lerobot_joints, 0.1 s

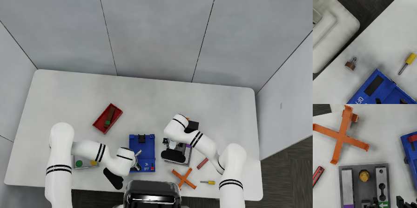R joints 65 106 -124 -65 -123 -89 66, 344 -83 82, 2 0 -100, 17 99 0, 37. L joints -71 -90 157 106 120 72 -57, 259 86 98, 16 -2 -99, 72 68 10, 39. Camera 53 -22 1323, 37 2 -93, 6 -100 0
{"right_j1.pos": 65.0, "right_j2.pos": 105.8, "right_j3.pos": -124.2, "right_j4.pos": -65.5, "right_j5.pos": -122.9, "right_j6.pos": -89.4, "right_j7.pos": 65.7, "right_grip.pos": 60, "left_j1.pos": -71.2, "left_j2.pos": -90.0, "left_j3.pos": 156.6, "left_j4.pos": 106.4, "left_j5.pos": 120.4, "left_j6.pos": 72.4, "left_j7.pos": -56.7, "left_grip.pos": 63}

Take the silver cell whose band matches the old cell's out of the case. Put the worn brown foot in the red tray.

{"right_j1.pos": 65.0, "right_j2.pos": 105.8, "right_j3.pos": -124.2, "right_j4.pos": -65.5, "right_j5.pos": -122.9, "right_j6.pos": -89.4, "right_j7.pos": 65.7, "right_grip.pos": 61, "left_j1.pos": -73.8, "left_j2.pos": -92.6, "left_j3.pos": 157.8, "left_j4.pos": 105.4, "left_j5.pos": 117.4, "left_j6.pos": 72.5, "left_j7.pos": -50.7, "left_grip.pos": 61}
